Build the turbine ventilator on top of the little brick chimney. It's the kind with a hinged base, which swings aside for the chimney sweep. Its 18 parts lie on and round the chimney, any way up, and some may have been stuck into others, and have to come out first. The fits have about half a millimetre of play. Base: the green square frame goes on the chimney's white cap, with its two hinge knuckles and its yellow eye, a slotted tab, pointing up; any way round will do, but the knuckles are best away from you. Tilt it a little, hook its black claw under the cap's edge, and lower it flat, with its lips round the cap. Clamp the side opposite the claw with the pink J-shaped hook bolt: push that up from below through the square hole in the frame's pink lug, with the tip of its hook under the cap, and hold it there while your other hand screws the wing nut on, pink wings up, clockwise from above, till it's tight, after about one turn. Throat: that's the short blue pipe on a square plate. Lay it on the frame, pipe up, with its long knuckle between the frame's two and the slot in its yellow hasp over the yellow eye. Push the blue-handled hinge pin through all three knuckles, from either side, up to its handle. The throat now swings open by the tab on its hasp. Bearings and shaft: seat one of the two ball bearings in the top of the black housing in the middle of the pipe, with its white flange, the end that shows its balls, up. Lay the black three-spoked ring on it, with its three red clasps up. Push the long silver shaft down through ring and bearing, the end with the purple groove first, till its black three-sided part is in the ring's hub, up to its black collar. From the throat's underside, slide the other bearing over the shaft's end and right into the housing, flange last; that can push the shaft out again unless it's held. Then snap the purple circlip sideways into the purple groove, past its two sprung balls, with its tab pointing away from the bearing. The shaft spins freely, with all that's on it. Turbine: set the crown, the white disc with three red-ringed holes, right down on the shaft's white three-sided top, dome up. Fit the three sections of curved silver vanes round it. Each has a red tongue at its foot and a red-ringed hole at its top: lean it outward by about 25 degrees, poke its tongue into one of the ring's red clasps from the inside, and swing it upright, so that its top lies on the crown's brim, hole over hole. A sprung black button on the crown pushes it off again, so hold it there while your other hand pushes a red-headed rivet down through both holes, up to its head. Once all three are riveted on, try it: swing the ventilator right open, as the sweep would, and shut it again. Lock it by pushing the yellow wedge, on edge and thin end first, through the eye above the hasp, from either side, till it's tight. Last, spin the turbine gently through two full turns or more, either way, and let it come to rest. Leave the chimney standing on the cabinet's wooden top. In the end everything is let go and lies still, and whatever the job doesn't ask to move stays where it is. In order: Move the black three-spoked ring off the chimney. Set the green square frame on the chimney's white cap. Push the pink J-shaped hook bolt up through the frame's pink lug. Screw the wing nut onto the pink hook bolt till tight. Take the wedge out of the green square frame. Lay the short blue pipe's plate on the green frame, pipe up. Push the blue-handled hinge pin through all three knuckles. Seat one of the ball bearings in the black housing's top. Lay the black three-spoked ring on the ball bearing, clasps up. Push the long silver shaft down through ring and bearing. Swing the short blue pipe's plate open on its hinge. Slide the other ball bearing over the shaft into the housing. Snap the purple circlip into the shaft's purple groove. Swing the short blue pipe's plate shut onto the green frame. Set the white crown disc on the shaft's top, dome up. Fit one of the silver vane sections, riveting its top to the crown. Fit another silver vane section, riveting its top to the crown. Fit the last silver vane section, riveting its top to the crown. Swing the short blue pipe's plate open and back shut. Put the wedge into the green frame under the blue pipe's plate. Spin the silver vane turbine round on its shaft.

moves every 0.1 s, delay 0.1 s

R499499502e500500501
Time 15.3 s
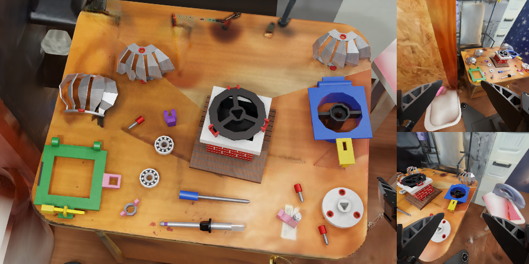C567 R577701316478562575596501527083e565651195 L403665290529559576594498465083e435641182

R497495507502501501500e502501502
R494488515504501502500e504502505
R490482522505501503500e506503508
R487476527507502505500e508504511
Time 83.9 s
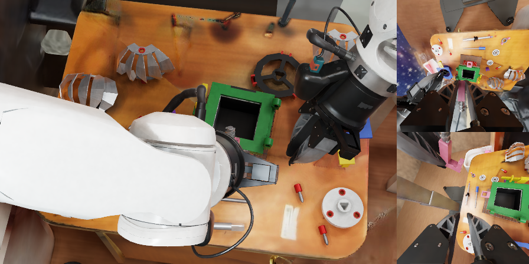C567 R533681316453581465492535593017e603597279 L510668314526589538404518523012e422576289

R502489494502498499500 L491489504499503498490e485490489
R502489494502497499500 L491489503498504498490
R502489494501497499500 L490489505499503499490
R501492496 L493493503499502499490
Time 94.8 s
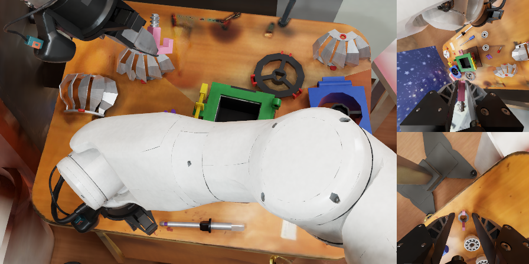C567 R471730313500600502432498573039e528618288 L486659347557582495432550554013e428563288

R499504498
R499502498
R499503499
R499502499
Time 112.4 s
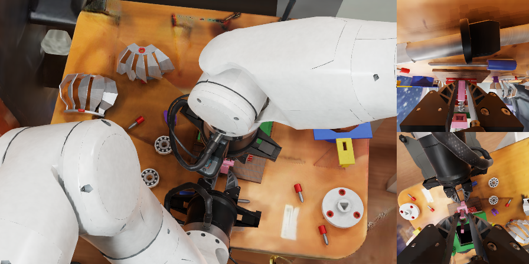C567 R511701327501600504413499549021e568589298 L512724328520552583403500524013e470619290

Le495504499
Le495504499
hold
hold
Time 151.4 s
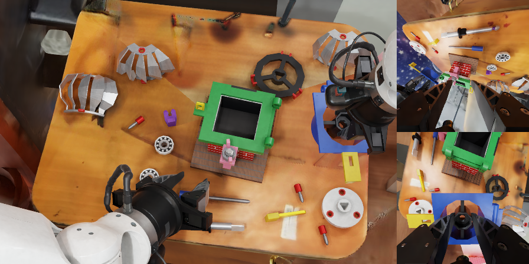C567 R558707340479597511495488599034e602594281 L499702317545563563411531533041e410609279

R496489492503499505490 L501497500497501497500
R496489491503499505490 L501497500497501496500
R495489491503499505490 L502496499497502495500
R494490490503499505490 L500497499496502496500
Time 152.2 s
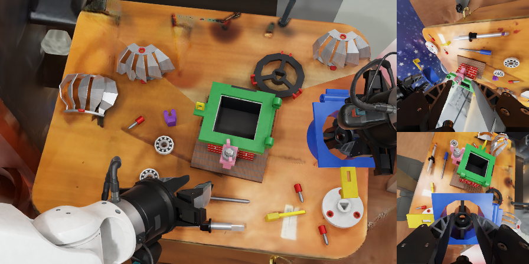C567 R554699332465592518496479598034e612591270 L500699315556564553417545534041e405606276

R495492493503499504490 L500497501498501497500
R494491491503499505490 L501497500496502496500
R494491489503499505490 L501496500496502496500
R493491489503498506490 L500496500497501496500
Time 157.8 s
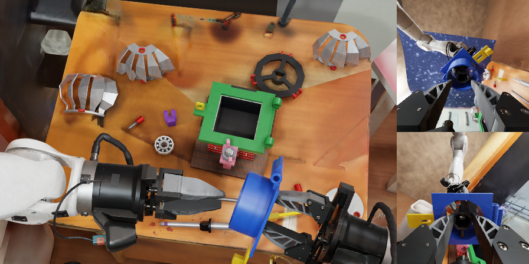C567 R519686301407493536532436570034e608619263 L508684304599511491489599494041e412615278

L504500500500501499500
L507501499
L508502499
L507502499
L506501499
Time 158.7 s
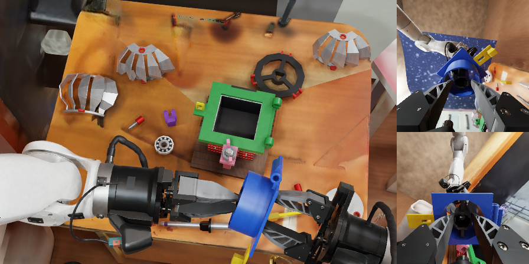C567 R519686301407492536532436570034e608619263 L514685303599510490490599494041e414616279

L504501500
L503501500
L502501500
L503501500
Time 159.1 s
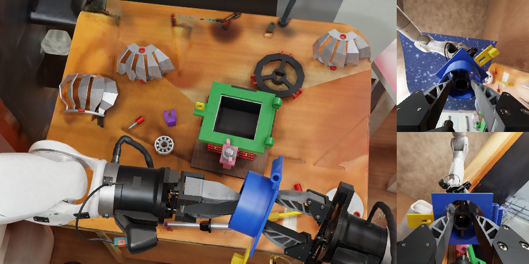C567 R519686301407492536532436570034e608619263 L515686302599510489490599494041e415617280

L503501500
L503501500
L503501500499500499500
L503501500
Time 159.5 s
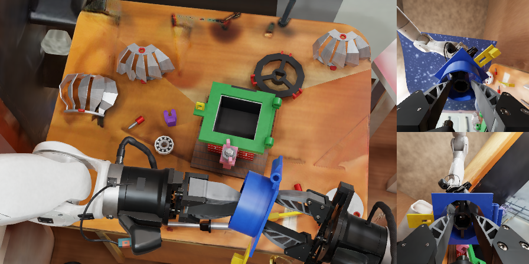C567 R519686301407492536532436570034e608619263 L517686302599509489490599494041e416617280

L503501500
hold
L502500500
L502501500
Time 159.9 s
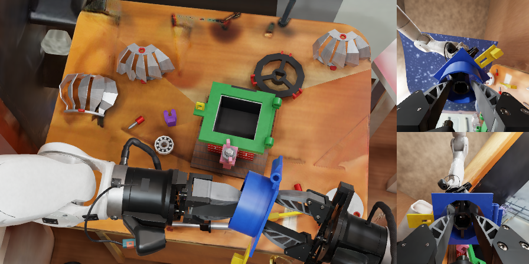C567 R519686301407492536532436570034e608619263 L518686302599509489490599493041e417618280

hold
hold
L499500501501500500460
L499500501501500500460
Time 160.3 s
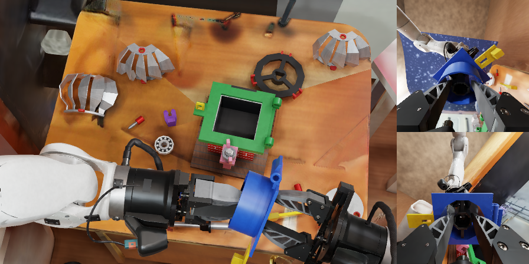C567 R519686301407492536532436570034e608619263 L518686302599508489491599493037e417618280

L499501501500500501466
L499501501500500501466
L499501501500500501466
hold
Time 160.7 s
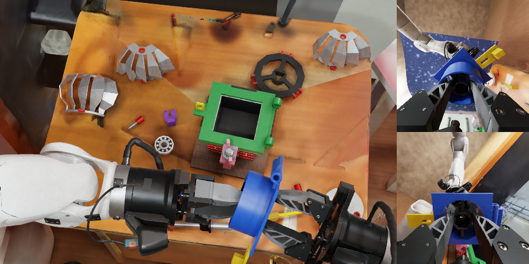C567 R520686301407492536532436570034e608619263 L518686302599509489491599493034e417618281

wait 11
R500500500500500500518
R500500500500500500518
R500500500500500500515
L503496499
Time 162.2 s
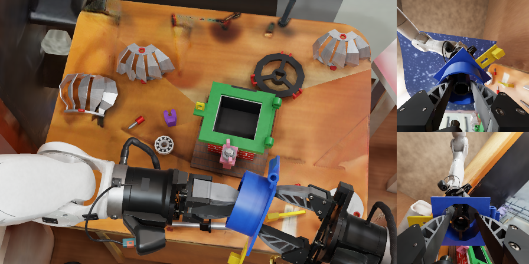C567 R519686301407492535532436570051e608619263 L517687303599511489489599493034e417618280

L503497498
L502497499
L501498499
R507501498
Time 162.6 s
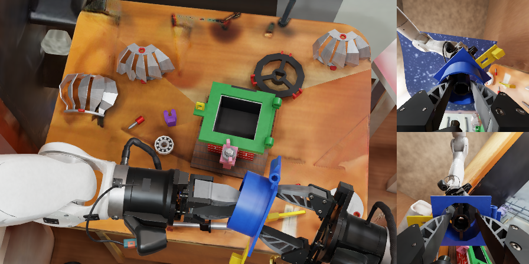C567 R519686301407492535532436570051e609619263 L518686302599510489489599493034e417618280

R512502496
R509502497
R509502496
R512502495
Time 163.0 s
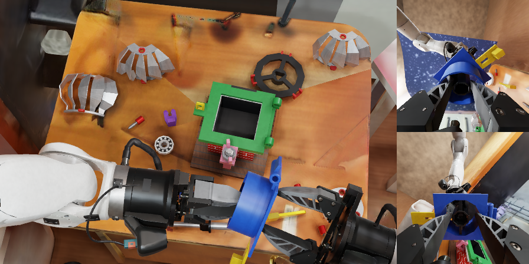C567 R522686300407492535532436570051e610618262 L518686302599510489490599493034e417618280

R515503494
R515503494
R513502494
R507502496 L500495503504503503490
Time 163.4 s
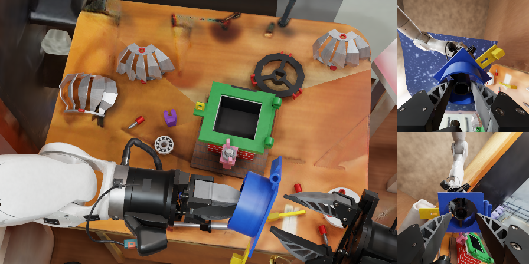C567 R528686298407492535532436570051e611617260 L518686302599509489490599493034e417617281

R502502498e498499505 L500490505508505507490
Re497499507 L500488506508504508490
L500490504507504508490
L500490505508505509490
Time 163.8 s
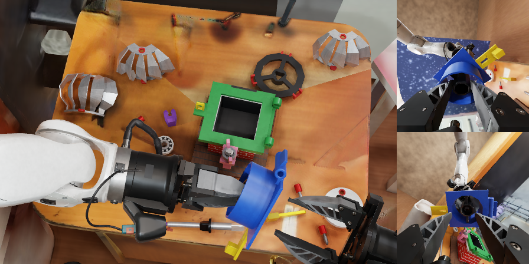C567 R529687297407492535532436570051e611617261 L518682304596521485479598506034e415610282

L500490506507505508490
L499492507507505508490
L499495509507505509490
L500494510507504509490
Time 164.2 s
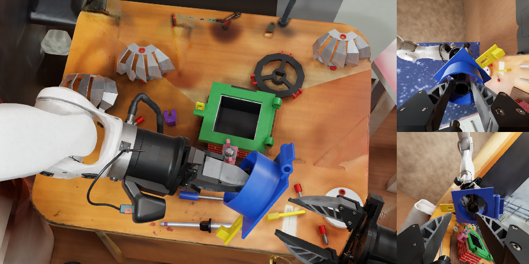C567 R529687298407492536532436570051e611617261 L518679308592533482470594517034e414603284

L500495510507504508490
L500495511507505508490
L500497512508505509490
L500498514508504509490
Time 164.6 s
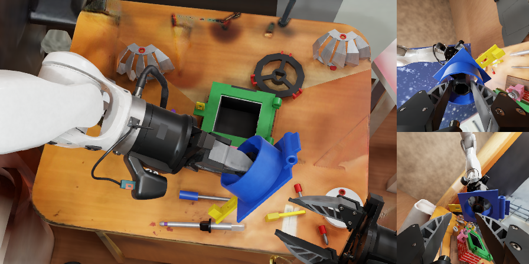C567 R529687298407492536532436570051e611617261 L518676312586546480460587529034e416596286

Re497499505 L500498513507504508490
Re497499506 L499498514507504508490
L499499511505503505490
L500500511505503505490e510489506
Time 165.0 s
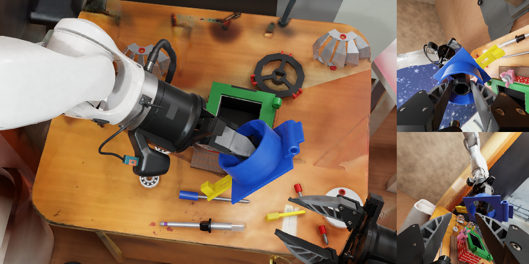C567 R529687298407492536532436570051e610616263 L518675318579558481453578541034e419591289

L499502512506504507490
L499501516508504508490
L498503511505502507490
L499503511505502506490
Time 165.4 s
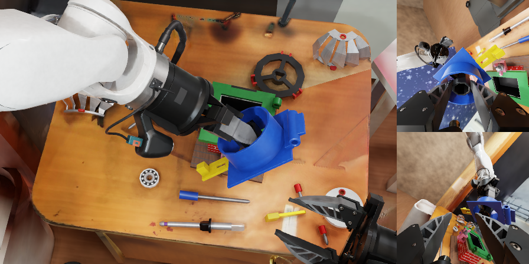C567 R529687298407492536532436570051e610616263 L518675323572567482448569550034e424587291

L499504513506503507490
L499504516507504508490
L498503512505503506490
L498504511505502506490
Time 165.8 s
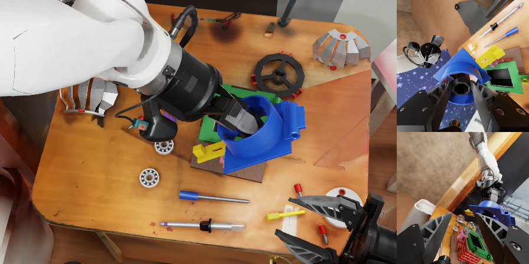C567 R529687298407492536532436570051e610616263 L518676327566573485445561557034e428585293

L497507513506503508490
L499506514507504508490
L498504512506503506490
L498506511505503506490
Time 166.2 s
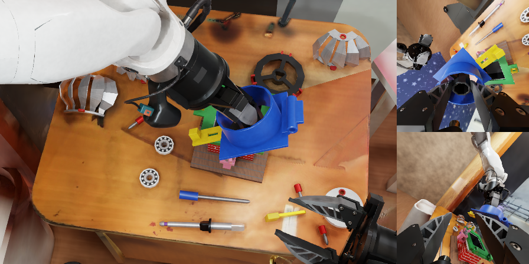C567 R529687298407492536532436570051e610616263 L518678332558581489443550566034e433583295

L498509513506503508490
L498509514507503508490
L498505510505502506490
L498507509505503506490
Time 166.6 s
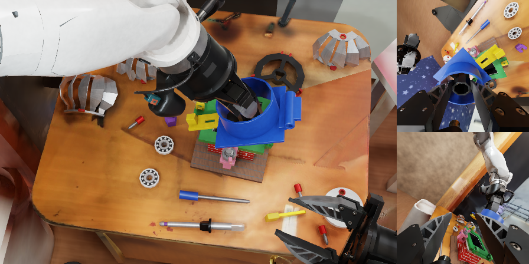C567 R529687298407492536532436570051e610616263 L518681337549587493442539572034e438582296

L498510510507504507490
L498510510507503507490
L498508509505502506490
L498508508505502506490
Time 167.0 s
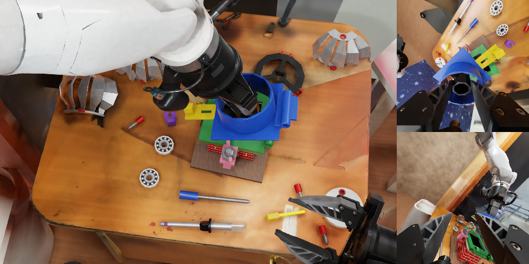C567 R529687298407492536532436570051e610616263 L518684340542591498443528577034e442582297

L498509506505502506490
L498509504504503505490
L498508505504502504490
L498508505503501504490e511498501
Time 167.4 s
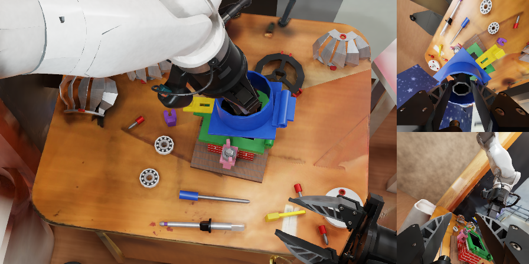C567 R529687298407492536532436570051e610616263 L518687342536593503444519581034e445582297

L499507503503502504490e511498501
L499503504503501503490
L498504504503501503490
L499505502502501503490
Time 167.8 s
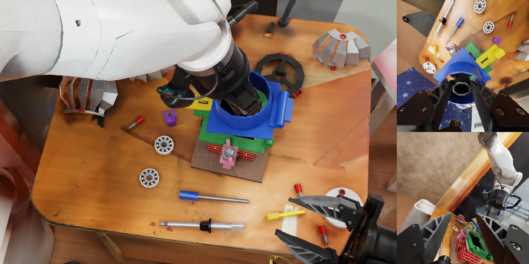C567 R529687298407492536532436570051e610616263 L517689343532595506445513583034e448581297

L499505502502501503490
L497506502502501502490
L497506502502501502490
L498506502502501503490
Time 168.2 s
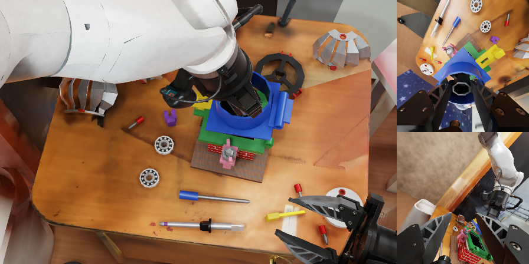C567 R529687298407492536532436570051e610616263 L517690344529595508446509584034e450582297

L499505501502501503490
L498506501502501503490
L498506501502501503490
L499506501
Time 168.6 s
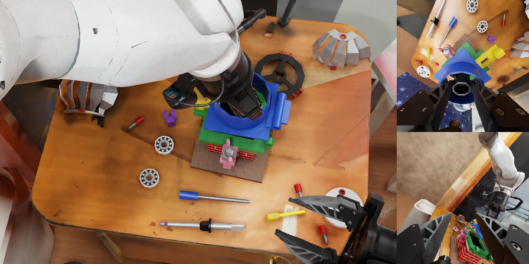C567 R529687298407492536532436570051e610616263 L518692344526596510448505585034e452582298

L498505502502500502490
L498506502502501503490
L499505500
L498503500
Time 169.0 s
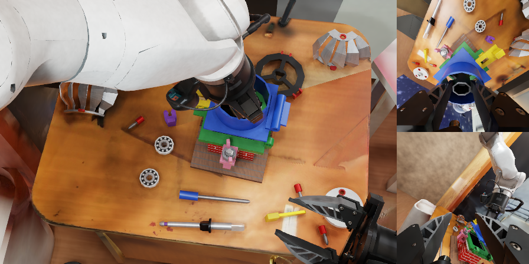C567 R529687298407492536532436570051e610616263 L518693345524596512449502586034e453583298

L498502501
L498502501
L498502501
L498502500
L498502500
L498502500
L498502500
L498502500
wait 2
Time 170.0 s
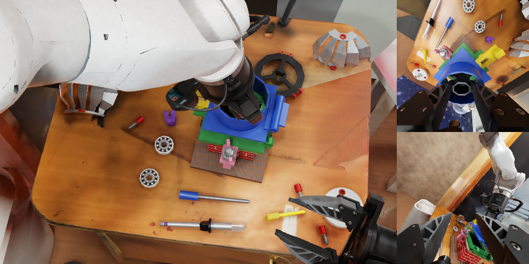C567 R529687298407492536532436570051e610616263 L517694345524596512449502586034e453583298

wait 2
L500502500
L500503500
L500504500501499501490
L500502501
L501502499
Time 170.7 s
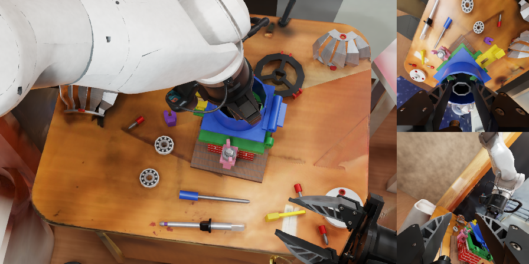C567 R529687298407492536532436570051e610616263 L516695345522597513448500585034e454584298

L501503499
L501504500
L501503500
hold
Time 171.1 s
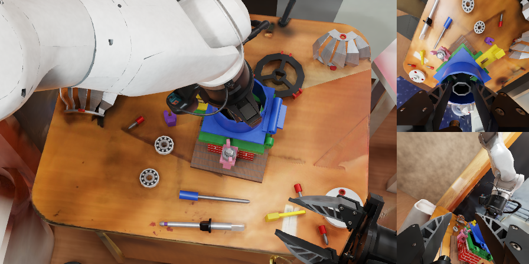C567 R529687298407492536532436570051e610616263 L517696345522597513448500585034e454585298

hold
L500501500
L500503500
L500503500
L501503500
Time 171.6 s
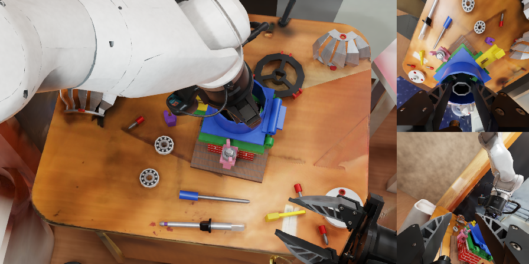C567 R529687298407492536532436570051e610616263 L517697345522597513448500585034e454585298

L501503500
L500503500
hold
hold
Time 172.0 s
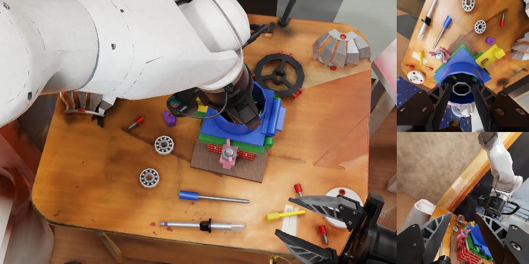C567 R529687298407492536532436570051e610616263 L517698345522597513448500585034e454586298

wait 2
L501501500
L501503500
L500504500
L500503500
L500503500
